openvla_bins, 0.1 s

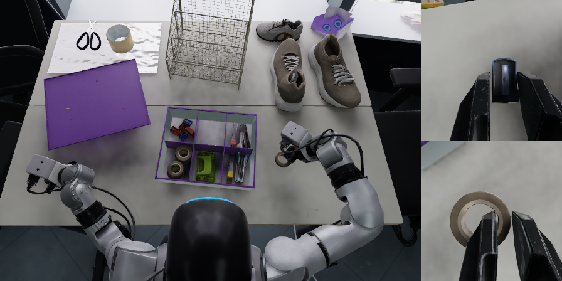R 225 39 835, -37 16 92, 62 -70 36, 11. L -457 101 806, -79 6 61, 25 -88 40, 18. Camera 851, 1 -41 -91

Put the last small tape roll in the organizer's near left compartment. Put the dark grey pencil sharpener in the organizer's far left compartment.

128 128 128 128 128 128 0 128 128 128 128 128 128 0
